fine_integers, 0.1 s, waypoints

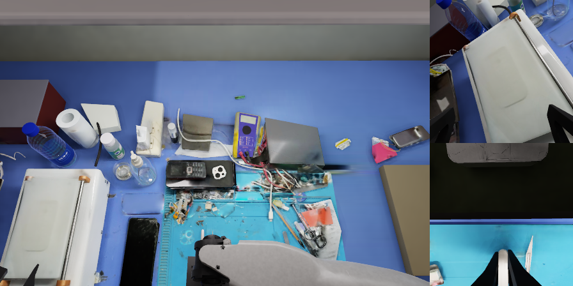R 351 27 17, -16 0 -99, 1 100 0, 9. L 379 391 187, 77 1 -64, -33 -84 -42, 89. Camera 357 22 743, 42 0 -91, 1 -100 0
35056,2664,1735,-81,-29805,38,907,37897,39059,18722,-25355,7262,-11863,8909

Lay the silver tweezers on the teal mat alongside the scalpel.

35454,2868,1135,-281,-29860,-92,2588,37899,39082,18629,-25315,7224,-11886,8909
